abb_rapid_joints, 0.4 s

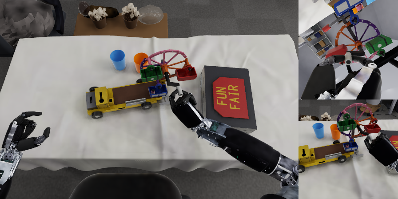R joints -42 -50 54 -104 105 26 3, 423 -129 158, 98 20 0, -17 85 50, 15, tips 28 23 142, 16 60 140, 2 26 75, -14 30 76, -32 34 79. L joints 16 56 6 -109 30 -24 -1, 313 306 172, 45 -88 14, 79 46 40, 44, tips -16 16 142, -6 82 138, 6 33 70, 22 35 69, 39 39 69. Camera 112 -23 772, 42 0 -91, -1 -100 0
T_ROB_R: MoveAbsJ [-42.4,-49.8,53.8,-104.4,105.1,26.3,3.4], vmax, fine, tool0;
T_ROB_R: g_MoveTo 14.5;
T_ROB_R: Set_thumb [27.7,23.1,142.0];
T_ROB_R: Set_index [16.0,60.2,139.6];
T_ROB_R: Set_middle [1.8,26.4,74.8];
T_ROB_R: Set_ring [-14.4,29.6,76.1];
T_ROB_R: Set_little [-31.7,33.7,78.9];
T_ROB_L: MoveAbsJ [16.2,56.1,5.7,-108.7,29.9,-23.9,-0.6], vmax, fine, tool0;
T_ROB_L: g_MoveTo 43.8;
T_ROB_L: Set_thumb [-15.7,16.0,141.9];
T_ROB_L: Set_index [-5.7,82.2,137.7];
T_ROB_L: Set_middle [5.7,33.1,69.6];
T_ROB_L: Set_ring [22.1,34.6,68.6];
T_ROB_L: Set_little [38.7,38.7,69.4];

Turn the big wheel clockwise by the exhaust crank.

T_ROB_R: MoveAbsJ [-42.7,-45.4,56.0,-102.9,109.0,27.0,6.5], vmax, fine, tool0;
T_ROB_R: g_MoveTo 0.0;
T_ROB_R: Set_thumb [27.8,22.9,142.0];
T_ROB_R: Set_middle [1.8,26.4,74.7];
T_ROB_L: g_MoveTo 50.1;
T_ROB_L: Set_thumb [-15.7,16.8,141.8];
T_ROB_L: Set_index [-5.6,81.7,137.6];
